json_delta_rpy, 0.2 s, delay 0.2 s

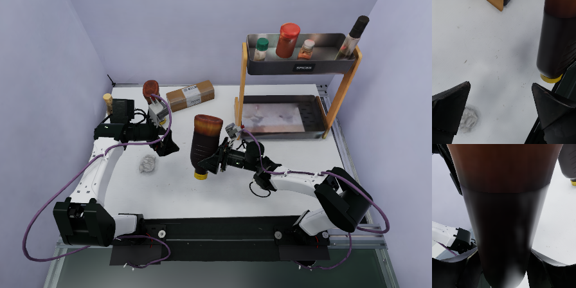R 225 61 192, 31 95 -4, 76 -27 -59, 54. L 290 179 221, 40 -76 -52, -80 -56 21, 95. Camera -161 19 949, 51 0 -86, 0 -100 0

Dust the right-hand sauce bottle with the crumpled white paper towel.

{"right": {"position": {"x": -4.2, "y": 10.7, "z": -5.0}, "rotation": {"roll": 1.6, "pitch": 4.7, "yaw": -3.0}, "grip": 0.15}, "left": {"position": {"x": 2.0, "y": 19.3, "z": -17.5}, "rotation": {"roll": 5.8, "pitch": 4.1, "yaw": 4.6}}}
